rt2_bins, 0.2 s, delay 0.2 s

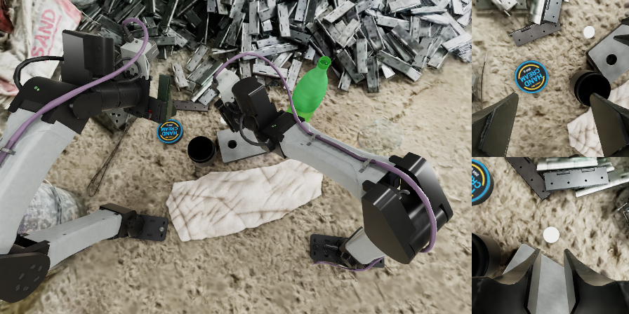R 347 58 110, 54 62 -57, 77 -63 4, 27. L 304 226 211, 58 -29 -76, -33 -94 10, 87. Camera 38 -16 718, 28 6 -96, 11 -99 -3

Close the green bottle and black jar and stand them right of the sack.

0 134 134 111 133 128 120 121 128 128 128 128 128 128 0
